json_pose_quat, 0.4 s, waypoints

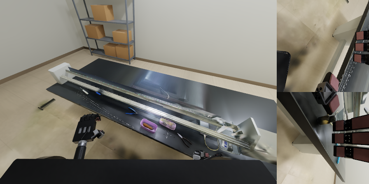R 263 -507 42, 93 -37 5, -37 -93 7, 33, tips -21 93 159, -35 125 154, -38 145 129, -36 165 104. L 426 307 80, 62 -68 -38, -61 -73 31, 90, tips -28 -96 160, 5 -190 194, 4 -213 168, 3 -230 137. Base. Camera 110 0 801, 71 0 -70, 0 -100 0
{"right": {"position": [0.263, -0.507, 0.042], "rotation": [0.161, 0.680, -0.104, 0.708], "gripper": 0.033, "thumb": [-0.021, 0.093, 0.159], "index": [-0.035, 0.125, 0.154], "middle": [-0.038, 0.145, 0.129], "ring": [-0.036, 0.165, 0.104]}, "left": {"position": [0.426, 0.307, 0.080], "rotation": [0.306, 0.807, -0.203, 0.462], "gripper": 0.090, "thumb": [-0.028, -0.096, 0.160], "index": [0.005, -0.190, 0.194], "middle": [0.004, -0.213, 0.168], "ring": [0.003, -0.230, 0.137]}, "base": [0.000, 0.000, 0.000]}

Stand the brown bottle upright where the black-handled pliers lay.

{"right": {"position": [0.263, -0.504, 0.042], "rotation": [0.160, 0.680, -0.104, 0.708], "gripper": 0.040, "thumb": [-0.022, 0.093, 0.160], "index": [-0.032, 0.134, 0.162], "middle": [-0.036, 0.154, 0.137], "ring": [-0.034, 0.173, 0.111]}, "left": {"rotation": [0.307, 0.807, -0.203, 0.463], "thumb": [-0.027, -0.096, 0.160], "middle": [0.004, -0.213, 0.167]}}
